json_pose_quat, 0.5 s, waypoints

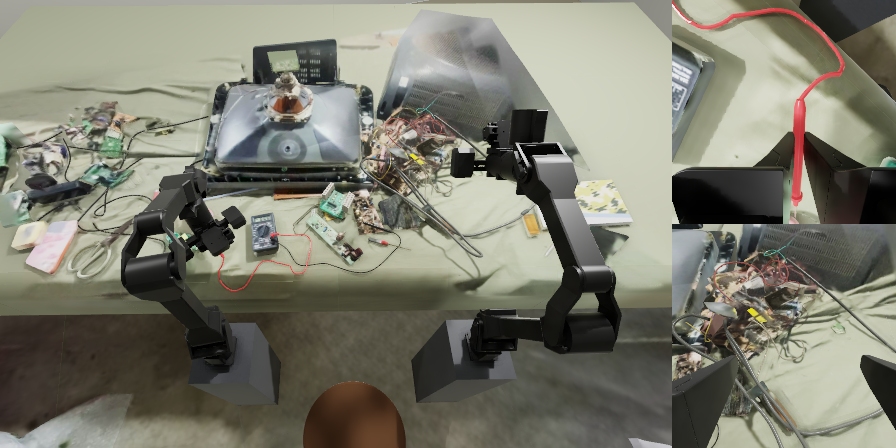R 357 -304 274, 75 2 -67, 2 -100 -2, 86. L 253 348 57, -6 -5 -100, -63 77 0, 5. Camera -199 40 874, 54 -1 -84, -2 -100 0
{"right": {"position": [0.357, -0.304, 0.274], "rotation": [0.011, -0.913, -0.005, -0.408], "gripper": 0.086}, "left": {"position": [0.253, 0.348, 0.057], "rotation": [0.037, 0.336, -0.941, 0.014], "gripper": 0.005}}

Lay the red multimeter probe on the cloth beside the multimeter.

{"right": {"position": [0.357, -0.305, 0.273], "rotation": [0.010, -0.913, -0.005, -0.408]}, "left": {"position": [0.260, 0.350, 0.033], "rotation": [0.039, 0.335, -0.941, 0.012], "gripper": 0.000}}
